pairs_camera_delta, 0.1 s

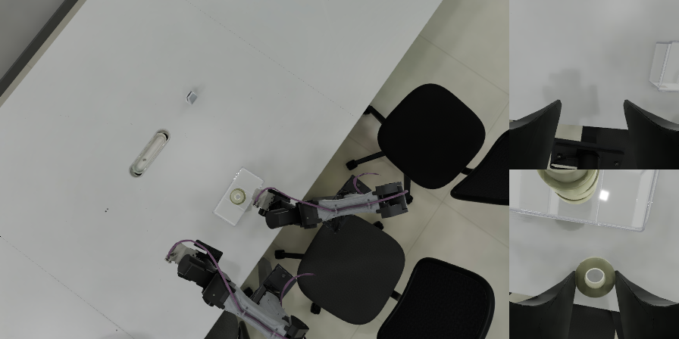R 57 125 1355, -58 -21 79, 39 -92 4, 46. L -176 310 1255, -42 -16 89, 50 -86 8, 75. Camera 1466, 0 -10 -100

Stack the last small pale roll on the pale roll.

R: position x=-36 y=-6 z=-78 rotation rx=-0.9 ry=-3.8 rz=-5.4 grip=-46 | L: position x=+0 y=+0 z=+0 rotation rx=+0.1 ry=-0.1 rz=+0.0 grip=+1
